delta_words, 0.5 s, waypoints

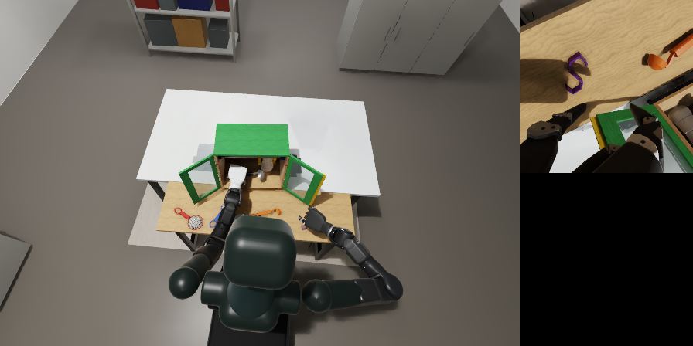R 242 1183 415, -15 83 55, -88 -36 31, 50, tips 22 61 204, 18 129 202, 3 69 135, -20 76 137, -43 84 138. L -47 1182 656, 27 82 51, 8 -55 83, 18, tips 7 92 184, 9 132 180, 20 97 133, 42 104 129, 65 111 125. Camera 1277, 2 87 49, 100 -2 0

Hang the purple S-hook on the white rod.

R right 33 down 53 away 5 ccw 20 tipright 18 close 2t500500500 L close 18l500500500
